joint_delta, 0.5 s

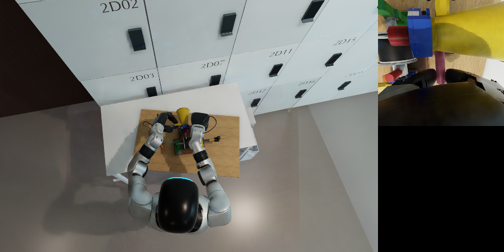R joints -53 7 14 38 -87 33 36, 407 -33 107, 0 19 -98, 99 15 3, 11, tips -26 77 133, -25 94 125, -55 42 57. L joints -49 26 -29 13 -5 62 -7, 393 60 134, 9 -86 -50, 96 20 -17, 12, tips 24 72 126, 29 93 125, 56 43 50. Camera -14 -21 1181, 36 2 -93, 8 -100 1

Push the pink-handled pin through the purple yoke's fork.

R495512502503500504503489t500500500i500500500m500500500 L500501500500500500498488t500500500i500500500
